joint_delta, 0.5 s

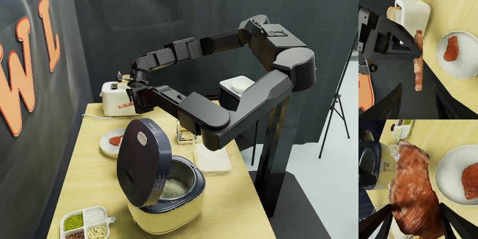R joints -64 29 65 -71 -99 -4 60, 566 -76 245, 15 69 -71, 46 -69 -56, 66. L joints 72 -29 -75 83 -27 -35 17, 560 7 291, 36 -76 -54, -21 50 -84, 45. Camera 498 1072 922, -9 -82 -56, -99 11 0

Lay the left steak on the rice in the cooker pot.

R500500500500500500500489 L506503499498501497495502
